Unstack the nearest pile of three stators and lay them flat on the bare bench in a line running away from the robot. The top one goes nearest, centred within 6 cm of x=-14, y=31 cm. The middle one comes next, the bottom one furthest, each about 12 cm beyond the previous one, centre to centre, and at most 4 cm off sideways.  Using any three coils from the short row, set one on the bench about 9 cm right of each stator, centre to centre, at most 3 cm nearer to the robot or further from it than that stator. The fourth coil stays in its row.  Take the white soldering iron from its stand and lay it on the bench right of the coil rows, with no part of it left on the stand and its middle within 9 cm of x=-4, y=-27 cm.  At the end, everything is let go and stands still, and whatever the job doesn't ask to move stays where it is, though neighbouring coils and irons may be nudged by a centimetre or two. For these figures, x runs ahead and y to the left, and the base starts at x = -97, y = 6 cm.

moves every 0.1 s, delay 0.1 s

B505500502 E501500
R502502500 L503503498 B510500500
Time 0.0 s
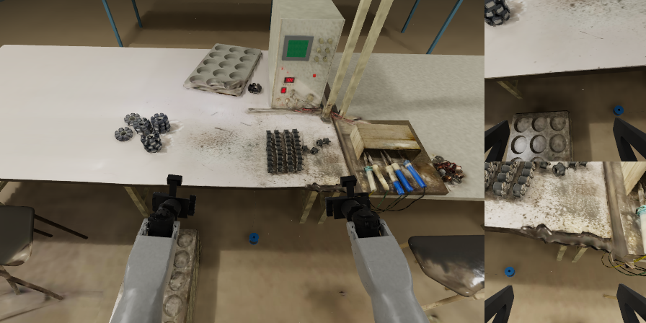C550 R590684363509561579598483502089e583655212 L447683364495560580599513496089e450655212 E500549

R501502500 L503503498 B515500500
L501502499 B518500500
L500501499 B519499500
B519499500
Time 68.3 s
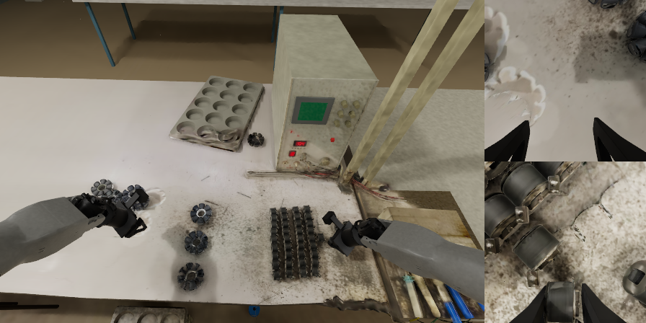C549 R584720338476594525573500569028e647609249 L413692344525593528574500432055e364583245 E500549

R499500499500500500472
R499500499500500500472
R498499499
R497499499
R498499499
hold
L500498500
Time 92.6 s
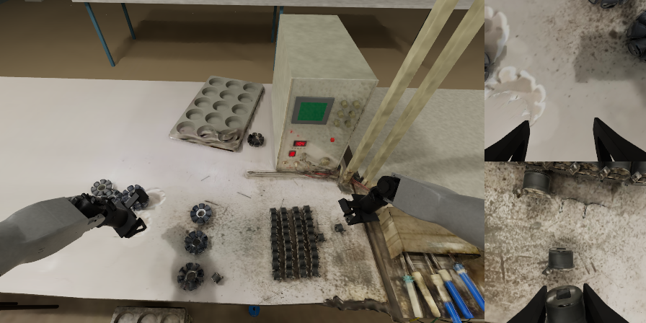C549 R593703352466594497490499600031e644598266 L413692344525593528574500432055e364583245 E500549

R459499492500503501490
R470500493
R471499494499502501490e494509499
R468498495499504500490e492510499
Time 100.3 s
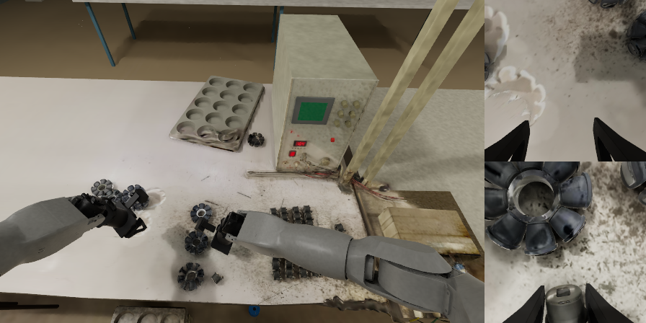C549 R478719336468594512535500594056e583629280 L413692344525593528574500432055e364583245 E500549

R500499500500500500512 L500498500
hold
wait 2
R506481497
R512464495
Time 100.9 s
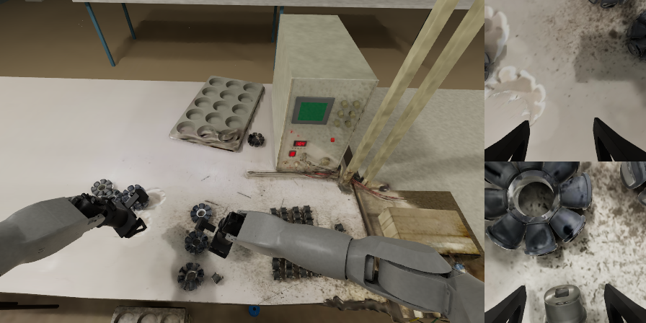C549 R478718336468594512534500594067e585628279 L413692344525593528574500432055e364583245 E500549

R524459498500502501485
R534463504501505500485
R542481504500507499492e539486498
R543495501499508499500e536487496
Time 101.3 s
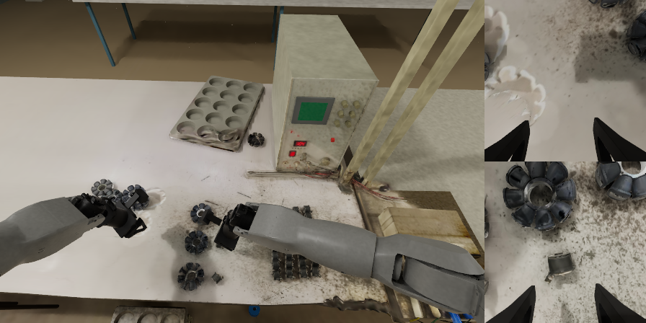C549 R487703336467593514540500592051e597625278 L413692344525593528574500432055e364583245 E500549

R543501501499508498500 L500498500
R528500503500505499500
R525500500499505500500
R530499500500507500500e524489496
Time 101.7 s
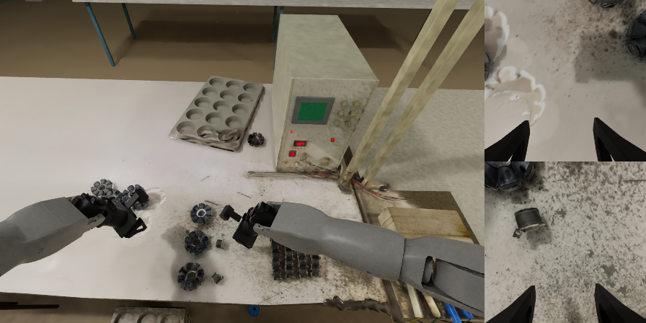C549 R500703338469594517548500588051e608622276 L413692344525593528574500432055e364583245 E500549

R537500499500508500500e529486495
R531500503500505499500
R531497509501506499500
R531496505500507500500e522486496
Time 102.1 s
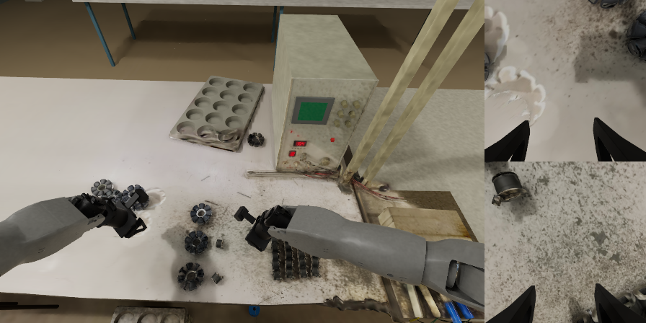C549 R513703338471594520557500582051e618619273 L413692344525593528574500432055e364583245 E500549

R536497502500508500500e526484495
R530500501500505499500
R530497506501505499500
R532497504500507500500e520486495
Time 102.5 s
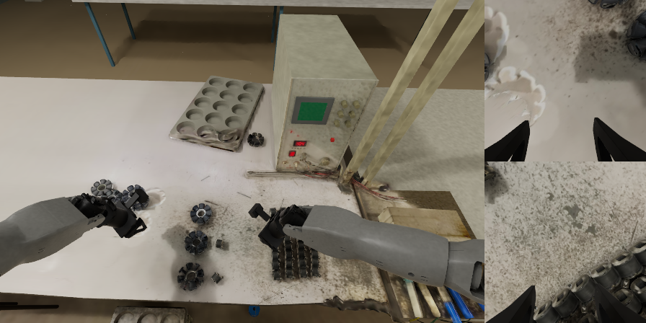C549 R523704339473594522562500578051e624615271 L413692344525593528574500432055e364583245 E500549

R537498502499508500500e524483494
R530499502500505499500
R529497506501506499500
R531497504500507500500e517486494
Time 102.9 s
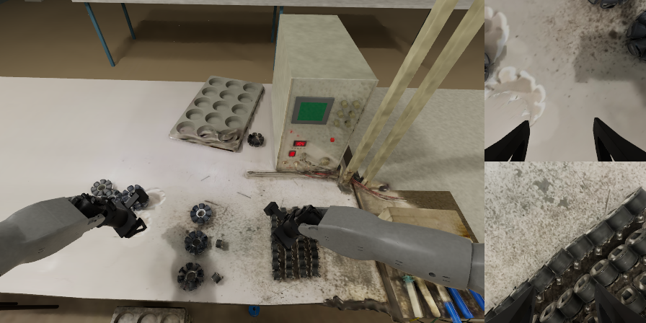C549 R535704339475594524569500572051e631611269 L413692344525593528574500432055e364583245 E500549

R536497503500508500500e521483493
R530499502500505498500
R530497505501506499500
R531497503500507500500
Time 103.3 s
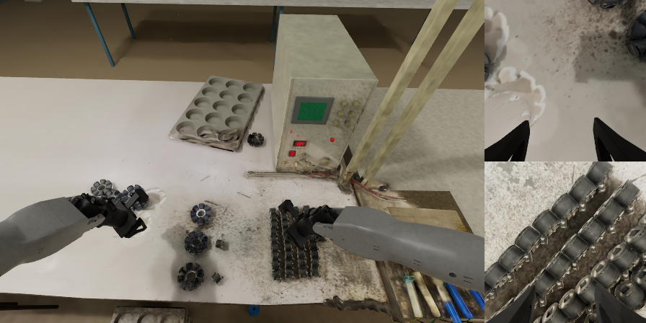C549 R547703341477594526576500565051e638607265 L413692344525593528574500432055e364583245 E500549

R537497503500508500500e518484490
R529500501499506499500e513485495
R529499502500505499500
R531495506501507500500
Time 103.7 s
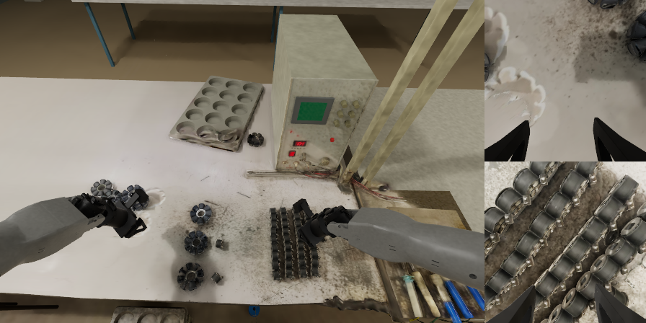C549 R557704341480594527581501559051e643603263 L413692344525593528574500432055e364583245 E500549

R538496505500509500500
R530499502500506499500
R529501499499505499500
R531500500499507500500
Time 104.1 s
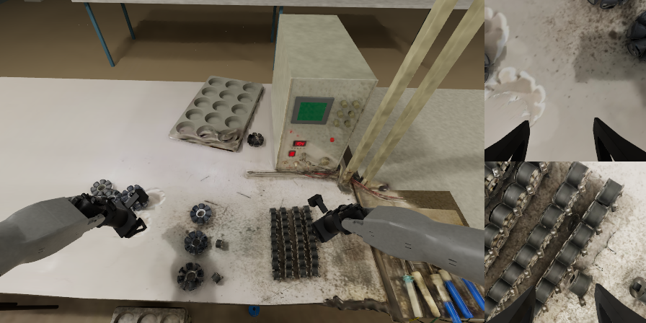C549 R569703343482594529586500551051e647600259 L413692344525593528574500432055e364583245 E500549

R538498502500509500500
R529498501500506499500
R530500501500506499500
R528500502500506500500
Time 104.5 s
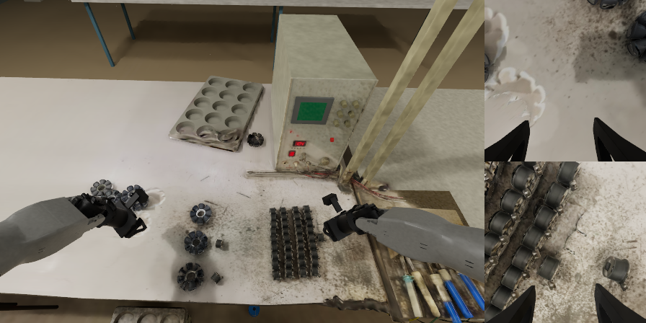C549 R580702343485594531590500543051e651598255 L413692344525593528574500432055e364583245 E500549

R530500502500507500500
R528500501499506500500
R518500500499504500500
R510504501
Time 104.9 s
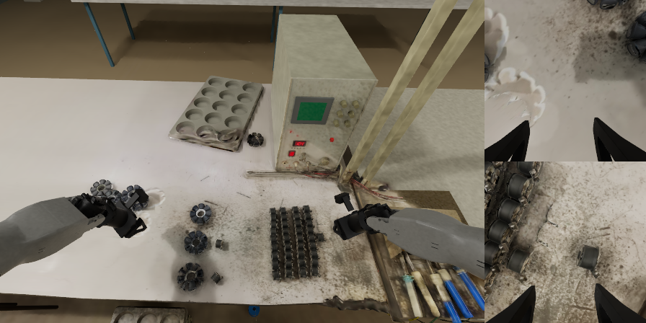C549 R590703344487594531593500536051e653597253 L413692344525593528574500432055e364583245 E500549

R507507503500502500500
R506508502
R505507501e498498504
R504506501e499497504
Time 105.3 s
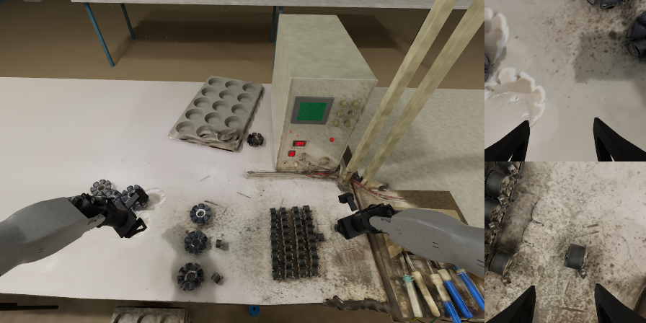C549 R592705345488594532594501534051e652597253 L413692344525593528574500432055e364583245 E500549

R504504503500501500500
R503502505
R503503504500501500500
R502502502
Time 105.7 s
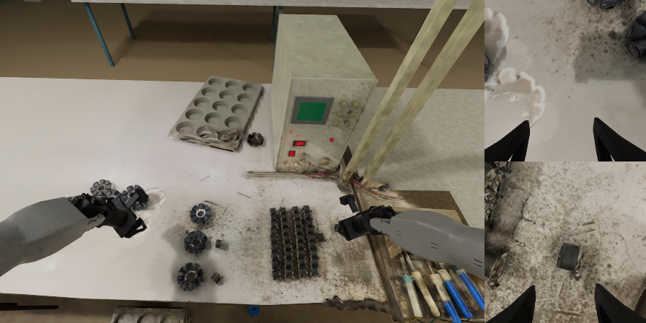C549 R594708346489594532594500533051e652597254 L413692344525593528574500432055e364583245 E500549

hold
hold
hold
hold
hold
hold
hold
hold
hold
L500498501
hold
hold
L499498500
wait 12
R499507505500508500500
R498514510501515500500
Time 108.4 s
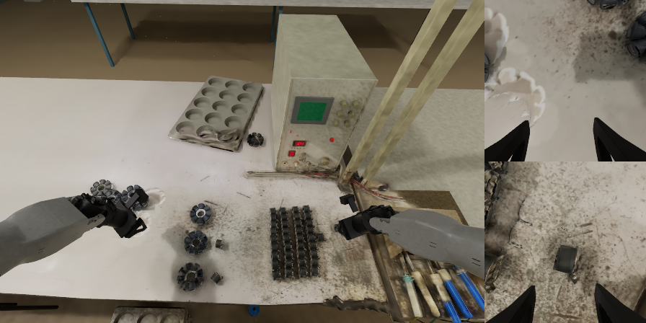C549 R595708348490594533596500528051e651599255 L413692344525593528574500432055e364583245 E500549

R495514505500510500500
R493515499499504500500
R497513501499503500500
R501512503499503499500
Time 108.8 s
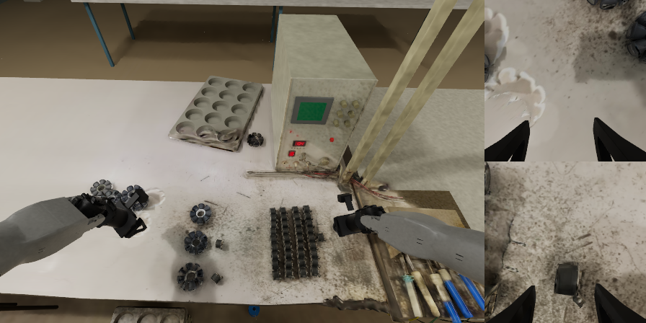C549 R593714350493594534598501518051e647603256 L413692344525593528574500432055e364583245 E500549

R501508501
R499505501
R500506501
R501507501
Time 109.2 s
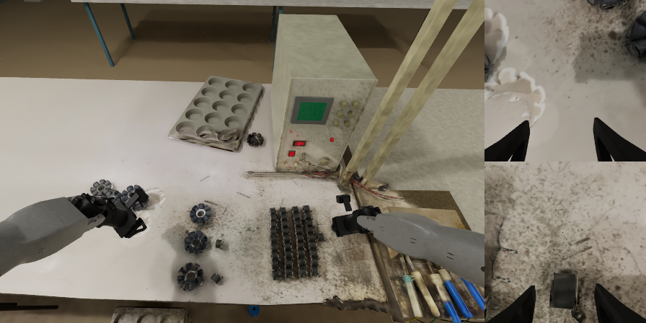C549 R593717352494594534599500516051e645605258 L413692344525593528574500432055e364583245 E500549

R499507501
R499507500
R499506500
R500504498500500500460
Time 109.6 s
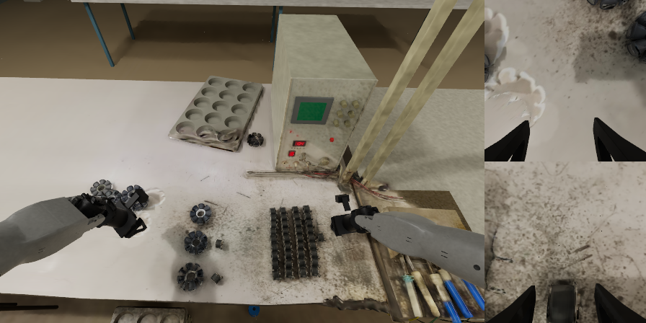C549 R593719353494594534599500516044e643606259 L413692344525593528574500432055e364583245 E500549

R500502497500500500460
R501501497500500500463
R501500497499500500479
R501500497499500500479
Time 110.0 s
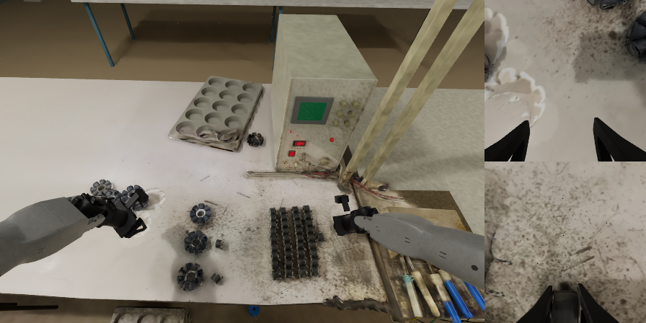C549 R593720353494594534599501516022e643607259 L413692344525593528574500432055e364583245 E500549

R501500498500500500479
R501500498
R500500497
R500500498
R500500498
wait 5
R501480499
R500461499499500499490
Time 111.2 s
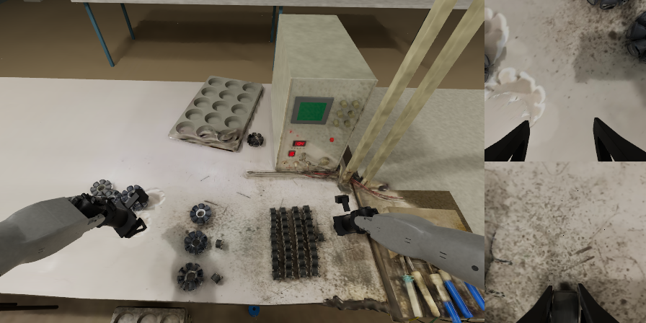C549 R592719352494594534599501516022e644605258 L413692344525593528574500432055e364583245 E500549

R490452505500498499490
R480450515502496500490
R467465518503495501490
R460481514502494501490
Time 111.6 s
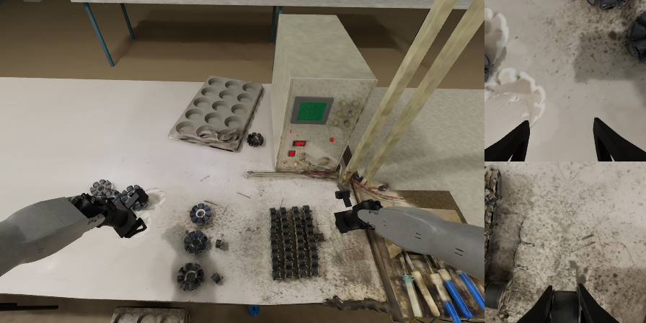C549 R586705352493594533598500520022e646602258 L413692344525593528574500432055e364583245 E500549

R457492511501493500490
R470495507501495500490
R471493509501496500490
R470491512502495500490
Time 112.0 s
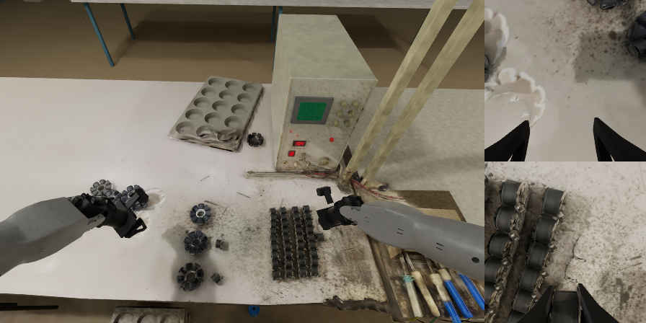C549 R572706352490595531596501528022e641605264 L413692344525593528574500432055e364583245 E500549

R464491514502494500490
R470491511501496501490
R469491510501496501490
R467492510501495500490
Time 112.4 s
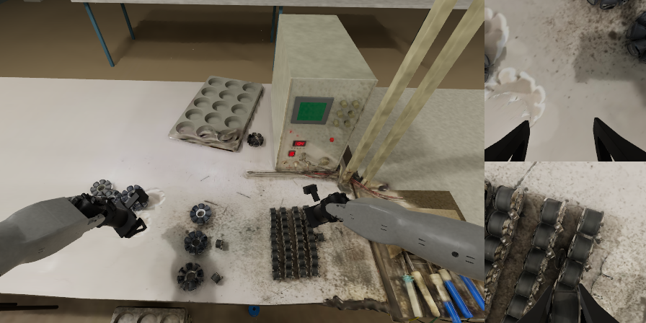C549 R561705355487594530594501534022e635607268 L413692344525593528574500432055e364583245 E500549

R463493512502494500490
R469491511502496500490
R469491510501496500490
R468492511501495500490
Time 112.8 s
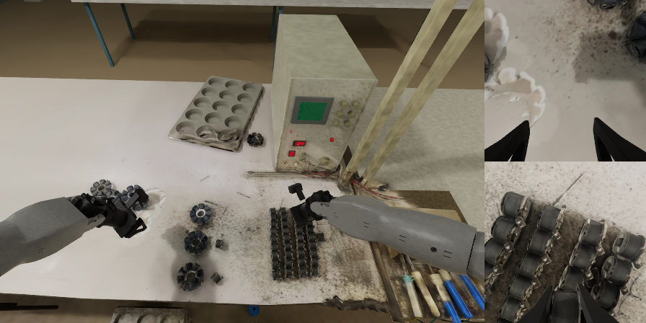C549 R549705356486594530591501541022e629609273 L413692344525593528574500432055e364583245 E500549

R463492512501494500490
R469491510502495501490e483494518
R468490510502495501490e483493519
R468489514502495501490
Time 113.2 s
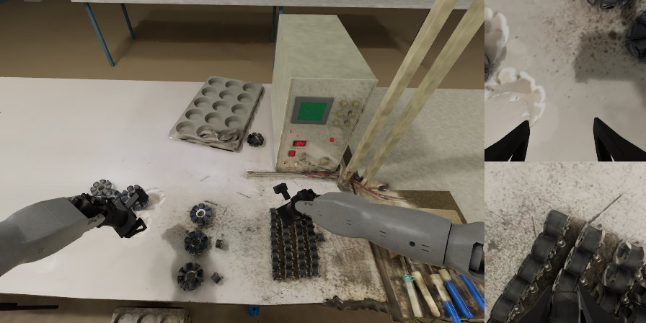C549 R537707356484595528588500548022e621610279 L413692344525593528574500432055e364583245 E500549

R463488517502495501490
R469489512501496501490
R468491509501496500490
R466493509501495500490
